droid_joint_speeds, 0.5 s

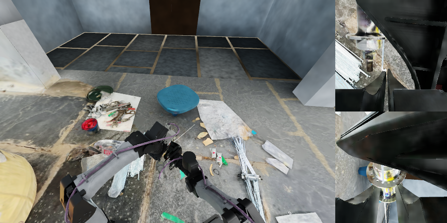R joints 28 76 29 40 -17 -91, 357 -45 219, 71 70 -11, 10 6 99, 22. L joints -41 96 94 -59 1 -1, 286 -3 214, 36 -32 -87, -65 -76 2, 2. Camera -44 -53 876, 70 2 -71, 3 -100 0

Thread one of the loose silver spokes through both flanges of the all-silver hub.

[0.00, 0.00, 0.00, 0.00, 0.00, 0.00, 1.00, -0.01, 0.00, 0.00, 0.00, 0.00, -0.01, 0.98]
